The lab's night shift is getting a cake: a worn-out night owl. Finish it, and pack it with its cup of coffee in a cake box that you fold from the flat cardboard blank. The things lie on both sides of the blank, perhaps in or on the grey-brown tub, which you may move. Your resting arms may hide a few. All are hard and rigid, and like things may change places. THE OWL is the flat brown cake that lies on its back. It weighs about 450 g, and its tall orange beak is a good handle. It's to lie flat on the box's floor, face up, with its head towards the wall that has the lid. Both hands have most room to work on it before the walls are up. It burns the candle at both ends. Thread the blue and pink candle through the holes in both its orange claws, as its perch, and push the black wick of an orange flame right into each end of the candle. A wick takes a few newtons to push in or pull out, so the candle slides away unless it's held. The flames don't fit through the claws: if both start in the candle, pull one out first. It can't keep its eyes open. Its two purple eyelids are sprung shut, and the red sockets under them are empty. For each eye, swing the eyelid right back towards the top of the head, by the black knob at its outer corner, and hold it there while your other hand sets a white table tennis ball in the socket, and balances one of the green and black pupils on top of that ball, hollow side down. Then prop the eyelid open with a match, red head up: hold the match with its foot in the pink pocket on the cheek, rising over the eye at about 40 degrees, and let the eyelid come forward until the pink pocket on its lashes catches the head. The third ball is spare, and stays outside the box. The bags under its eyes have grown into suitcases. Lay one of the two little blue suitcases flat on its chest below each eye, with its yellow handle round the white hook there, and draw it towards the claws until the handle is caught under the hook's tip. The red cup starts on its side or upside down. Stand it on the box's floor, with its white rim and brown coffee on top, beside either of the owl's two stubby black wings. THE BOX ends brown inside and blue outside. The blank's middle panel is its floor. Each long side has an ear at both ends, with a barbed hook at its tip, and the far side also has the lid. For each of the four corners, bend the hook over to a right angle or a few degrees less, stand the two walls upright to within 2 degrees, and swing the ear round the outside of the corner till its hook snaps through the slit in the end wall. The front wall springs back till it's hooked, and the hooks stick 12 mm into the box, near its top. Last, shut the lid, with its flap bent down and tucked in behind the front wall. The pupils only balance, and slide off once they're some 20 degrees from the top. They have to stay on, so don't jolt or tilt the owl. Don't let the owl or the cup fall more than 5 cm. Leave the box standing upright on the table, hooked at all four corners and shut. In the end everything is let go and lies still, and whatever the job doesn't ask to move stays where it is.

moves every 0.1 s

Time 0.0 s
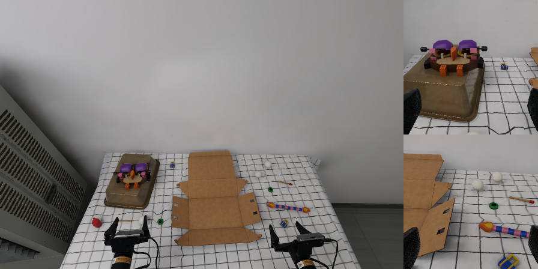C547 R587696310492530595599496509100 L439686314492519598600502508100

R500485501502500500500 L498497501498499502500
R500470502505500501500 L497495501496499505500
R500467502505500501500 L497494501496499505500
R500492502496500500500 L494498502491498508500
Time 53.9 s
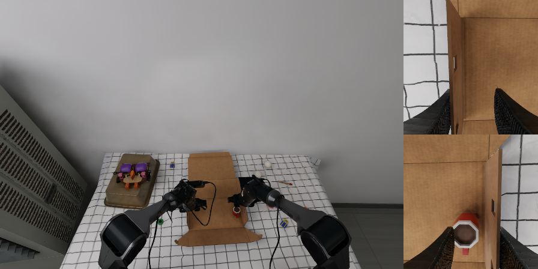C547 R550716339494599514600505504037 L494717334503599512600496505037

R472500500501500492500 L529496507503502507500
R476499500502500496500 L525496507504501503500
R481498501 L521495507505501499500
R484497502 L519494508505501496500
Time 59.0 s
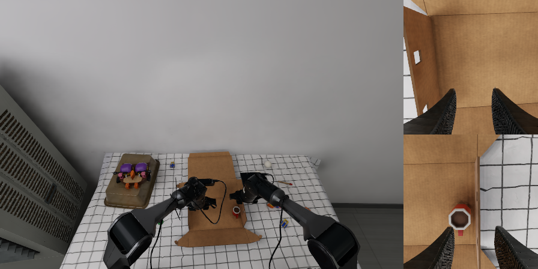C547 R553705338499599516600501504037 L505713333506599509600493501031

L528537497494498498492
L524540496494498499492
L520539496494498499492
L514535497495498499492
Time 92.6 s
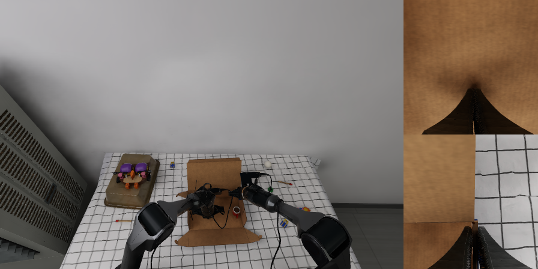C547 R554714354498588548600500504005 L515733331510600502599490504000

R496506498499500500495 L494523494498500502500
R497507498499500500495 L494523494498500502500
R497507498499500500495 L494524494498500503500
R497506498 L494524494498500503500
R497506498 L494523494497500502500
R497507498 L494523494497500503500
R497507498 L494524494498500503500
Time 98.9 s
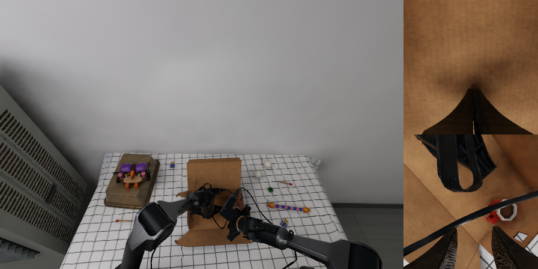C547 R539708318491590542556470577031 L515733331510599503599490503000

R506511474501479488500 L494523494498499503500
R506512474501479487500 L494523494497499503500
R507512475501479487500 L494524494497499503500
R509512476501480487500 L494523494498500503500
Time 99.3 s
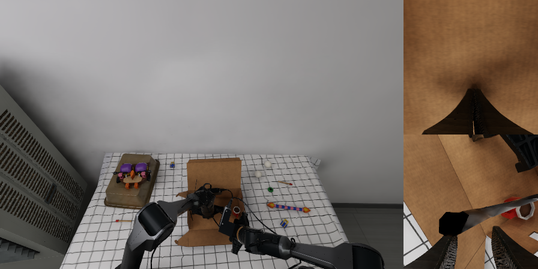C547 R539711309491591540533465587031 L515733331510599503599490503000

R508509484501486491500 L494523494498499503500
R508508487501487492500 L494523494497499503500
R508508488501487492500 L494523494497499503500
R509509487501487492500 L494523494498500503500
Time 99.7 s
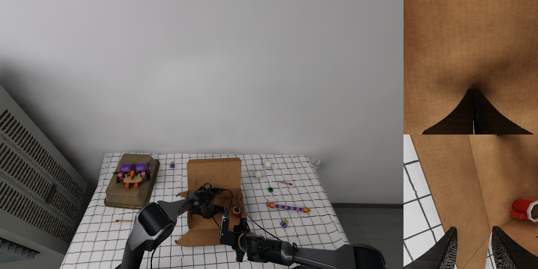C547 R540713304492591540517462591031 L515733331510599503599490503000

R508507491501491493500 L494523494498499503500
R507506492501492494500 L494523494497499503500
R507506493502493494500 L494523494497500502500
R508507492502492494500 L494523494498500503500
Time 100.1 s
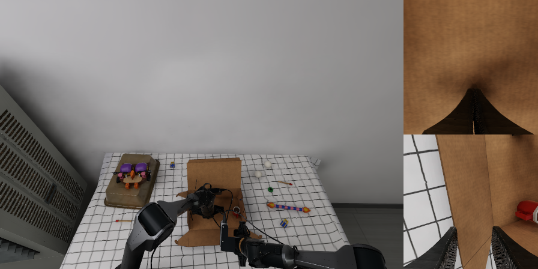C547 R541714301493592540507461592031 L515733331510599503599490503000

R509507492501491494500 L494524495498499503500
R509507492501491494500 L494524494497499503500
R507505495501494495500 L494523494497499503500
R506504497501497496500 L494523494498499503500
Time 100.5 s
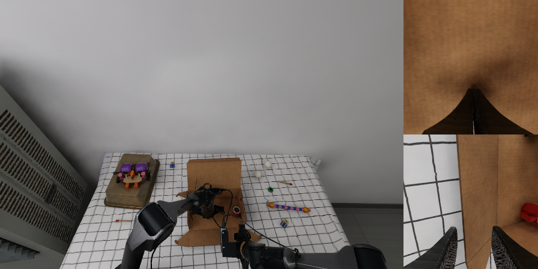C547 R542715299493592540499460592031 L515733331510599503599490503000

R505503499501498497500 L494523494498499503500
R505504500 L494523494497499503500
R505504500 L494524494497499502500
R505504500 L494523494498500503500
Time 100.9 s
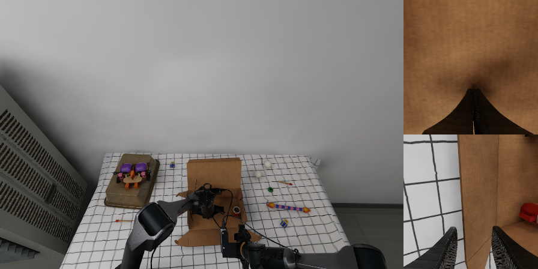C547 R542715299493591540498460592031 L515733331510599503599490503000

R505504500 L494523494498499503500
R505504500 L494523494497499503500
R504503499 L494523494497499503500
R502502499 L494523494498499503500
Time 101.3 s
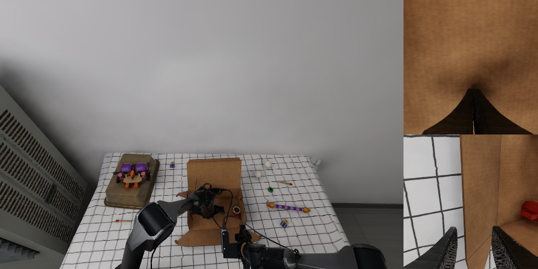C547 R543715299495591540496460591031 L515733331510599503599490503000

L494523494498499503500
L494523494497499503500
L494523494497499502500
L494523494498500503500
L494524494498499503500
R499509504 L494524494497499503500
R498517508500501500500 L494523494497499503500
R497523510 L494523494498499503500
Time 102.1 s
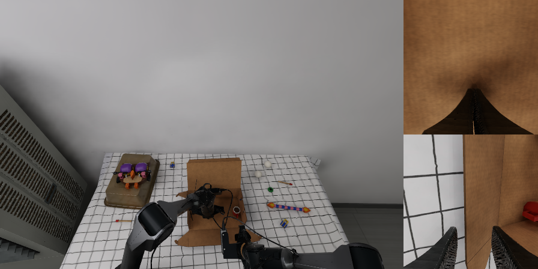C547 R544718300496591541495459591031 L515733331510599503599490503000

R496526511 L494523494498499503500
R495515513497501503500 L494524494497499503500
R495505514495501504500 L494524494497499503500
R495494517490499505494 L494523494498500503500
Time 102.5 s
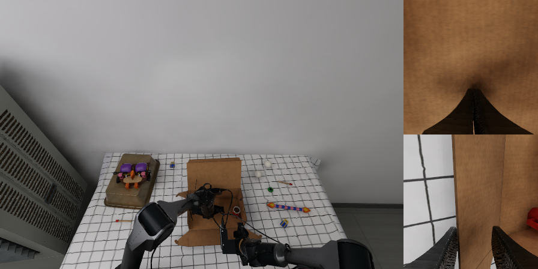C547 R544723304495592538495462592030 L515733331510599503599490503000

R494486518487499506494 L494523494498500503500
R492482521485498507490 L494523494497499503500
R492480522485498508493 L494524494497499503500
R493483523485499508493 L494523494498499503500
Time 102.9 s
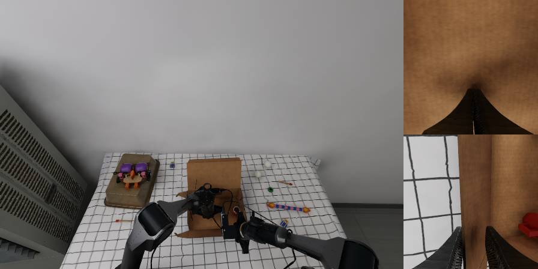C547 R543719310489597521496478597019 L515733331510599503599490503000

R493487520487499507500 L494523494498499503500
R494491517488499506500 L494524494497499503500
R495493513493500504500 L494524494497499503500
R495494512494501504500 L494523494498500503500
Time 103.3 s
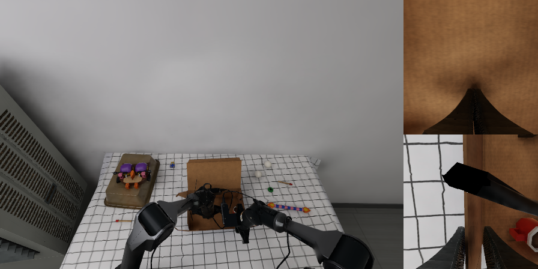C547 R542717314484598509495490599017 L515733331510599503599490503000

R495496512495501504500 L494523494498499503500
R495496513495501504500 L494523494497499503500
R495496514495501504500 L494524494497499503500
R496496514495501504500 L494523494498500503500
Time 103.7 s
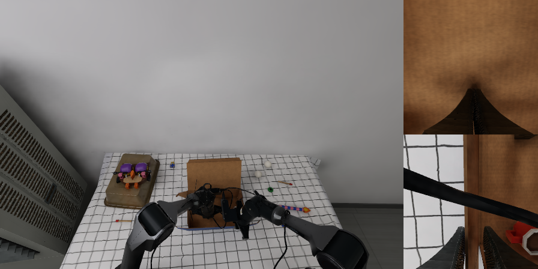C547 R542716316482598503495496600016 L515733331510599503599490503000

R496496514495502504500 L494523494498499503500
R496497511497502503500 L494524494497499503500
R496497508499502502500 L494523494497499503500
R496497507 L494523494498500503500
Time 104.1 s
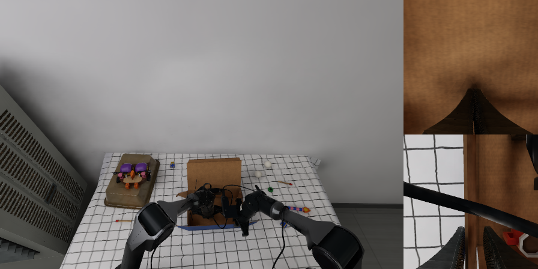C547 R542716318481598499495500600016 L515733331510599503599490503000

R496497507 L494523494498499503500
R496497507 L494524494497499503500
R496497507 L494524494497499503500
R497497507 L494523494498500503500
R497497506 L494523494498499503500
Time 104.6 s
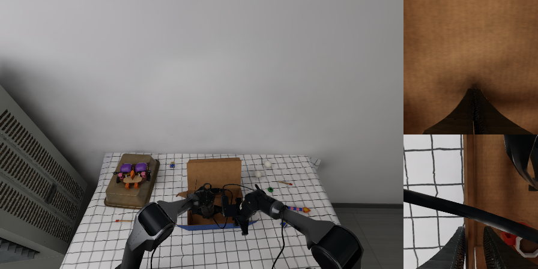C547 R542716318481598499495500600016 L515733331510599503599490503000

R498498504 L494524494497499503500
R498499503 L494524494497499503500
R498499503 L494523494498500503500
R498499503 L494523494498499503500
R498499503 L494523494497499503500
R498499503 L494524494497499503500
R498499502 L494523494498500503500
R499499502 L494523494498499503500
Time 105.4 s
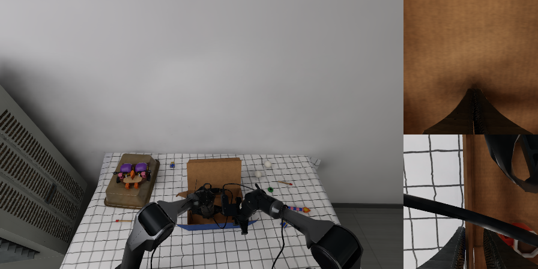C547 R541716319480598499496500600016 L515733331510599503599490503000

R499499501 L494524494497499503500
L494524494497499503500
L494523494498500503500
L494523494498499503500
L494524494497499503500
L494523494497499503500
L494523494498499503500
L494523494498499503500
L494524494497499503500
L494524494497499503500
L494523494498500503500
R499499499500499501483 L494523494498499503500
R499499497499499500483 L494523494497499503500
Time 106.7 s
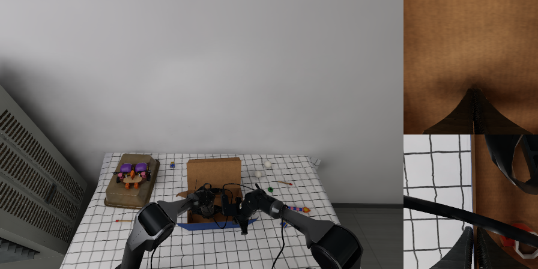C547 R541716319480598499496500600003 L515733331510599503599490503000

R500499497 L494524494497499503500
R500500498 L493524494497499503500
R500500498 L493523494497499503500
R500499498 L493523494497499503500
R500502499 L493524494497499503500
R501505499 L493524494497499503500
R501505499 L493523494497499503500
R502508498 L493523494497499503500
R502510498 L493524494497499503500
R502510498 L494523494497499503500
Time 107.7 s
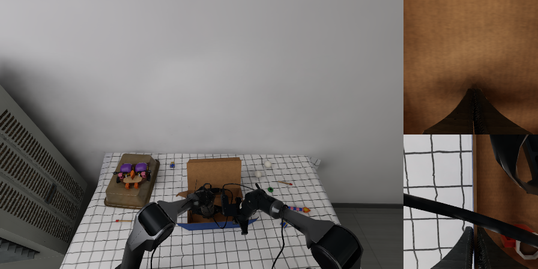C547 R541716319479598499495500600003 L515733331510599503599490503000

R502510498 L493523494497499503500
R502510498 L493524494497499503500
R502510498 L494524494497499503500
R502510498 L493523494497499503500
R502510498 L493523494497499503500
R502510498 L493523494497499503500
R502510498 L493524494497499503500
R502510498 L493510495497499503500
R502510498 L492496496498498503500
R502510498 L489483500499499502522
R502510498 L487471505501501500522
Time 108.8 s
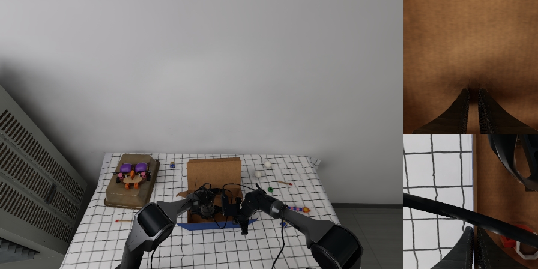C547 R541716319479598499495500600003 L514731330509600502600491503015

R502510498 L480460517505504497512
R502510498 L473455527509507495500
R502510498 L465456531511510496500
R502510498 L461458529511511497500
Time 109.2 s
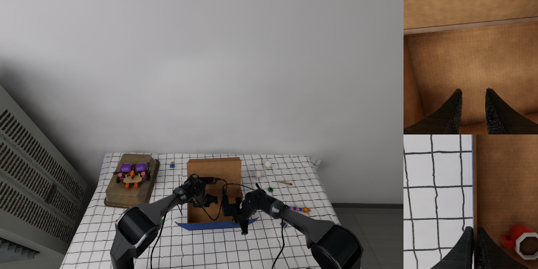C547 R541716319479598499495500600003 L507715340516598512599485493021

R502510498 L457462524511514499500
R502510498 L454465520511516501500
R502510498 L456473515510518503500
R502510498 L458479511509518504500
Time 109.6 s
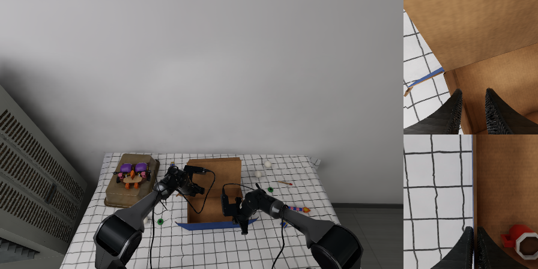C547 R541716319479598499495500600003 L494702348519596522595487473021

R502510498 L462489507506519506500
R502510498 L465495504504520507500
R502510498 L470503501501520507500
R502510498 L473509499500521507500
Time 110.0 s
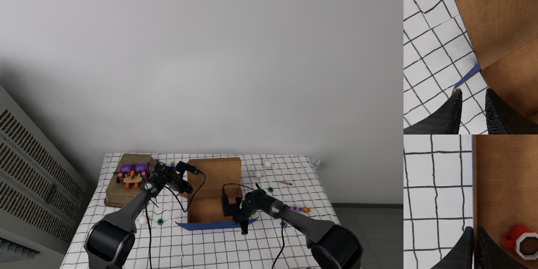C547 R541716319479598499495500600003 L483699351518595524587495451021

R502510498 L477514497498520506500
R502510498 L481517497497518506500
R502510498 L487516496496514504500
R502510498 L491518496495510503500
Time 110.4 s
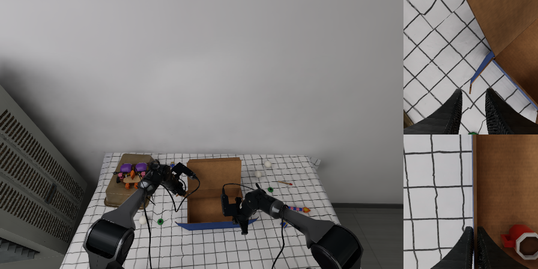C547 R541716319479598499495500600003 L478701351517596520575500434021

R502510498 L493517495495507502500
R502510498 L493517495495506502500
R502510498 L493517495495506502500
R502510498 L493518495495506502500
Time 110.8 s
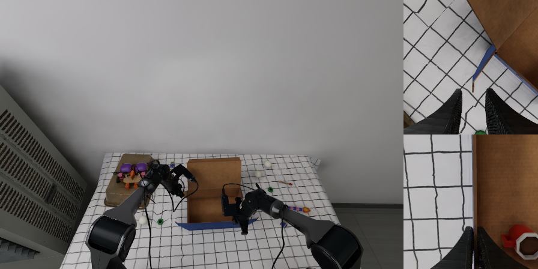C547 R541716319479598499495500600003 L477704351517597517569501428021

R502510498 L494518495495505502500
R502510498 L495515495495503501500
R502510498 L495511495496501501500
R502510498 L496509495496499500500
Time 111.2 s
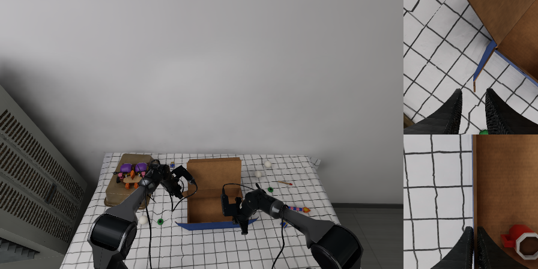C547 R541716319479598499495500600003 L476706350516598515565501424021

R502510498 L497508496497498500500
R502510498 L496508496497498500500
R502510498 L497508496497498500500
R502510498 L497508496497498500500
R502510498 L497508496497498500500
R502510498 L497508496497498500500
R502510498 L497508496497499500500
R502510498 L497508496497499500500
R502510498 L497508496497498500500
R502510498 L497508496496498500500
R502510498 L497508496496498500500
R502510498 L497508496497498500500
R502510498 L497507497497498500500
R502510498 L497507497497498500500
R502510498 L497508497497498500500
R502510498 L497507497497498500500
R502510498 L497507497497499500500
R502510498 L497507497497499500500
R502510498 L497507497497498500500
R502510498 L497507497497498500500
R502510498 L497507498498498500500
R502510498 L497507498498498500500
R502510498 L497507497497498500500
R502510498 L497508496497498500500
R502510498 L497507496497498500500
R502510498 L497507497497498500500
R502510498 L497507497497499500500
R502510498 L497507497497499500500
R502510498 L497507497497498500500
R502510498 L497507498498498500500
R502510498 L497507498498498500500
R502510498 L497507498497498500500
R502510498 L496507497497498500500
R502510498 L497507497497498500500
R502510498 L497507498
R502510498 L497507498497498500500
R502510498 L497507497497499500500
R502510498 L497507497
R502510498 L497507498
R502510498 L497507498498498500500
R502510498 L497507498498498500500
R502510498 L497507498498498500500
R502510498 L497507497497498500500
R502510498 L497507497497498500500
R502510498 L497507497497498500500
R502510498 L497507497497498500500
R502510498 L497507497497498500500
R502510498 L497506498
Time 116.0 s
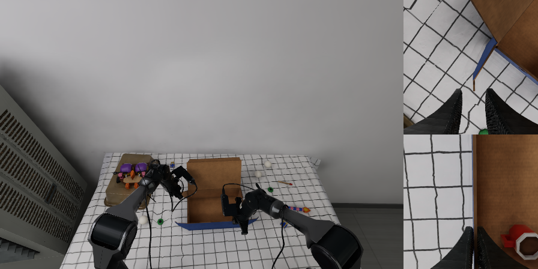C547 R541716319479598499495500600003 L476707350516598514566500425021

R502510498 L497505498
R502510498 L498505498
R502510498 L498505498
R502510498 L498505498
R502510498 L498505498
R502510498 L498505498
R502510498 L498505498
R502510498 L499504498
R502510498 L499503498
R502510498 L500502498
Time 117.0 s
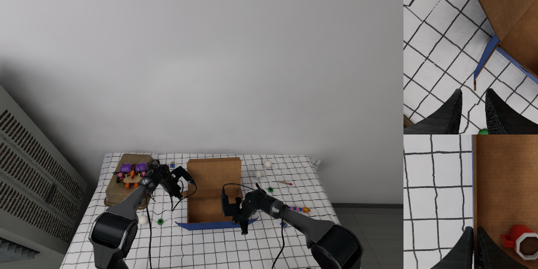C547 R541716319479598499495500600003 L476708350516598513566499425021

R502510498 L500502498
R502510498 L500502498
R502510498 L500508498
R502510498 L501513499
R502510498 L502512499
R502510498 L502511501
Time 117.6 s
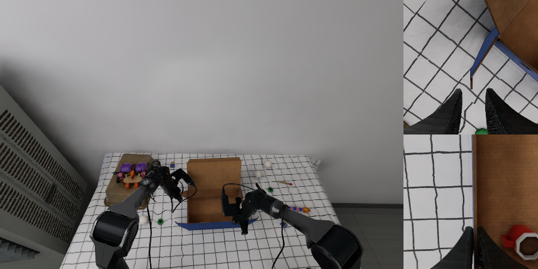C547 R541716319479598499496500600003 L475711348516598510567497426021

R502510498 L501511503
R502510498 L501511503
R502510498 L501508503
R502510498 L501507503502499499500
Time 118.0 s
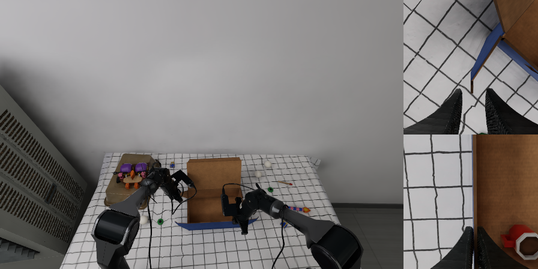C547 R541716319479598499496500600003 L475714348516598510567497426021

R502510498 L501507503
R502510498 L501509503
R502510498 L501510503
R502510498 L501507503
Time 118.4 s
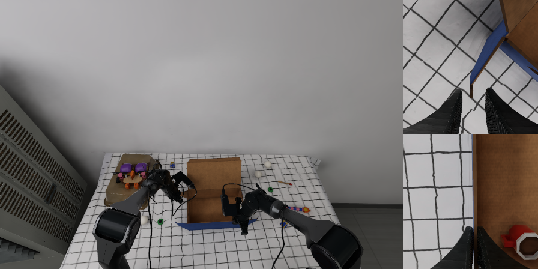C547 R541716319479598499496500600003 L475717348516598510568496427021

R502510498 L501503503
R502510498 L501501503
R502510498 L501501503
R502510498 L501501503
R502510498 L501501503
R502510498 L501500502
R502510498 L501500502
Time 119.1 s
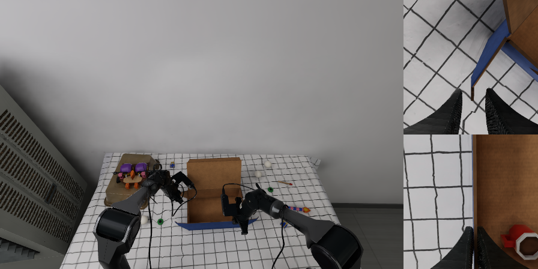C547 R541716319479598499496500600003 L475717349516598511568497427021

R502510498 L501500502
R502510498
R502510498
R502510498
R502510498
R502510498
R502510498 L500500501500500500479
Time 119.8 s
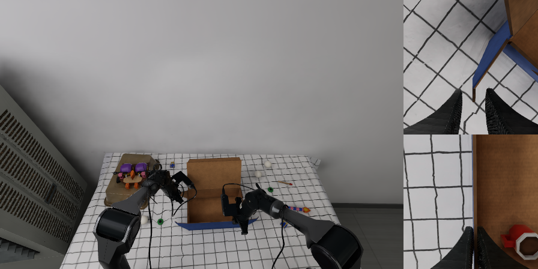C547 R541716319479598499496500600003 L475717349516598512568497427015

R502510498 L500500500500500500479
R502510498 L500500500500500500492
R502510498
R502510498
R502510498
R502510498 L501500499500492500498
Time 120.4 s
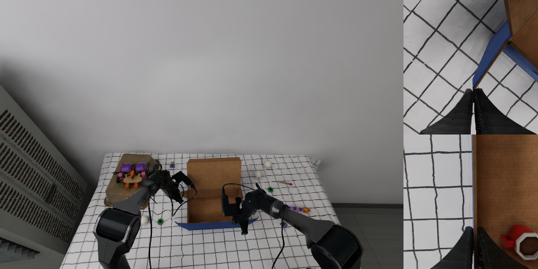C547 R541716319479598499496500600003 L475717349516598512568497427002

R502510498 L501499498500484501498
R502510498 L502500497500478500498
R502510498 L503499495500476500498
R502510498 L503499495500476501498
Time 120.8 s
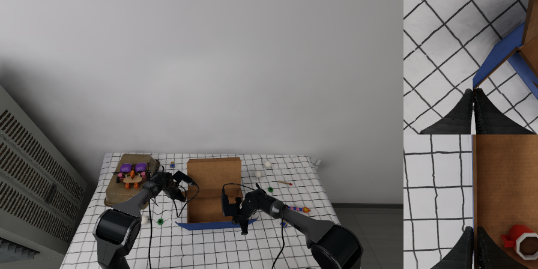C547 R541716319479598499496500600003 L476717349513598515583498444002

R502510498 L503500495499476501498
R502510498 L503500495499476500498
R502510498 L503499495500477500498
R502510498 L503499495500477500498
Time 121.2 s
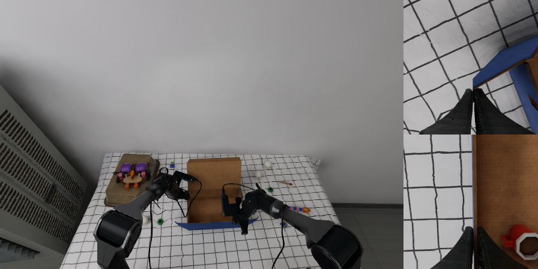C547 R541716319479598499496500600003 L477717348508598518594498467002

R502510498 L504499495500476500498
R502510498 L504499495499476501498
R502510498 L503500495499475501498
R502510498 L503500496499476501498
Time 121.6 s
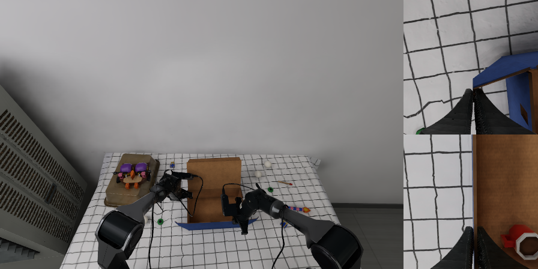C547 R541716319479598499496500600003 L478717347503598519600499493002

R502510498 L503499496499476501498
R502510498 L503500497499475501498
R502510498 L503500497499475501498
R502510498 L502499498499475501498
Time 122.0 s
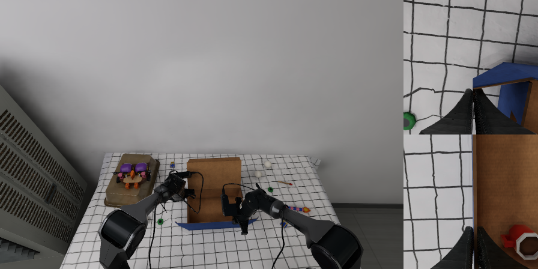C547 R541716319479598499496500600003 L480717346497598519598499519002

R502510498 L502499498499475501498
R502510498 L501499498499483501498
R502510498 L500500499499490501498
R502510498 L500500499499496501498
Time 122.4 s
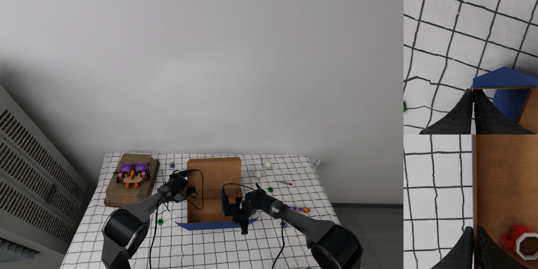C547 R541716319479598499496500600003 L480717346494598518594500535002

R502510498
R502510498
R502510498
R502510498
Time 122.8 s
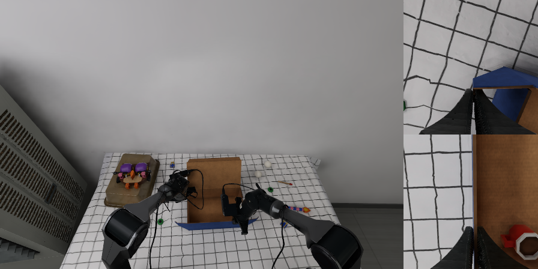C547 R541716319479598499496500600003 L480717346493598518593500536002

R502510498
R502510498 L499500500500499500514
R502510498 L499500500500499500514
R502510498 L499500500500500500510
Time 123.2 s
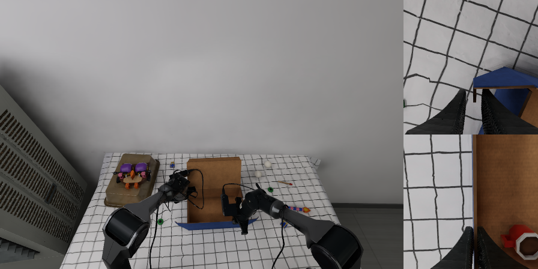C547 R541716319479598499496500600003 L481717346493598517593500537015

R502510498 L499499500
R502510498
R502510498
R502510498 L500491499
R502510498 L501484498
